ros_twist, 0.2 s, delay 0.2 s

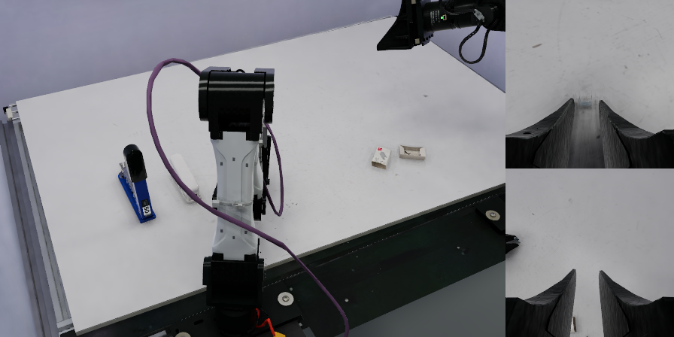R 354 -188 213, 72 59 -36, 52 -81 -27, 25. L 325 133 20, 84 -46 -30, -48 -88 0, 25. Camera -425 479 755, 67 -31 -67, -42 -91 0

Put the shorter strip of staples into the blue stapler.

right_twist: {linear: {x: 0.000, y: 0.000, z: 0.000}, angular: {x: 0.00, y: 0.00, z: 0.00}}
right_gripper: {position: 0.026}
left_twist: {linear: {x: -0.004, y: -0.003, z: -0.018}, angular: {x: 0.03, y: 0.07, z: -0.03}}
left_gripper: {position: 0.020}
